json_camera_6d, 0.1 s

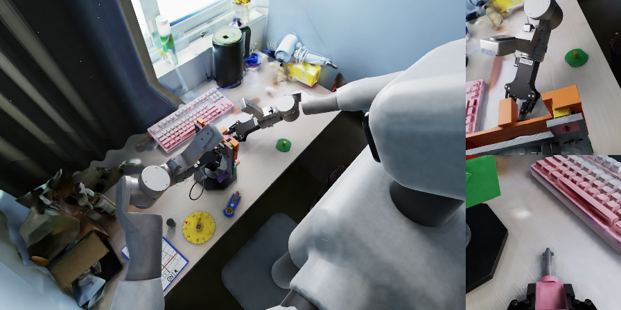R -18 -73 959, -86 38 35, -17 -84 51, 27. L -39 -13 703, 55 -29 78, 62 77 -16, 0. Camera 798, 0 -52 -85
{"right": {"position": [-0.018, -0.073, 0.959], "rotation": [-0.487, -0.380, -0.787, -0.171, -0.842, 0.512], "gripper": 0.027}, "left": {"position": [-0.039, -0.013, 0.703], "rotation": [0.555, -0.573, -0.604, 0.620, 0.768, -0.159], "gripper": 0.000}}

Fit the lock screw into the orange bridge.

{"right": {"position": [-0.018, -0.075, 0.957], "rotation": [-0.488, -0.381, -0.785, -0.170, -0.841, 0.514], "gripper": 0.000}, "left": {"position": [-0.039, -0.013, 0.704], "rotation": [0.556, -0.575, -0.600, 0.621, 0.767, -0.159], "gripper": 0.000}}
